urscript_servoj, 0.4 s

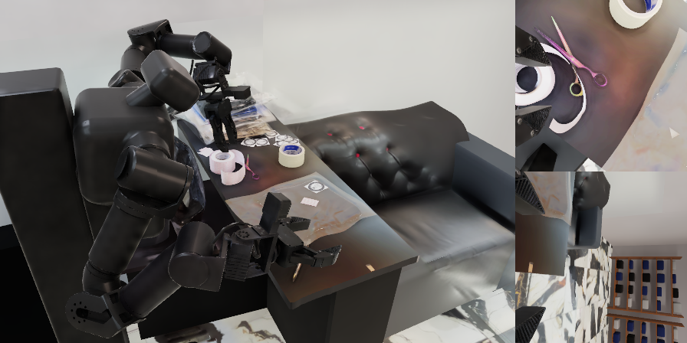R joints 27 -9 -51 -160 -32 56 35, 371 -331 165, 93 25 -26, 26 -97 1, 103. L joints 45 98 64 -135 142 78 41, 281 243 105, 19 -18 -97, -70 -72 -1, 50. Camera -24 -1018 844, 26 80 -54, 95 -30 0
servoj([0.4754, -0.1496, -0.8920, -2.7971, -0.5599, 0.9858, 0.6163]) # right
rq_move(0) # right
servoj([0.7793, 1.7081, 1.1139, -2.3513, 2.4713, 1.3530, 0.7127]) # left
rq_move(132) # left

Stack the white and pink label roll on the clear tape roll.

servoj([0.7621, 1.5685, 1.1026, -2.4607, 2.5214, 1.4048, 0.7930]) # left
rq_move(127) # left
